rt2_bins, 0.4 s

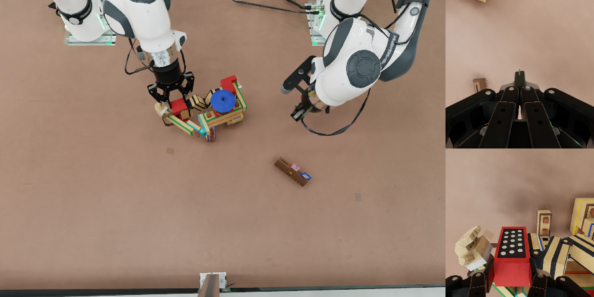R 447 -108 208, 24 10 -97, -35 94 1, 45. L 481 272 222, -23 -8 -97, -69 71 11, 1. Camera 885 16 1050, -32 2 -95, 1 100 2

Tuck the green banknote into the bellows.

0 128 128 128 128 128 128 244 83 129 156 157 120 120 254
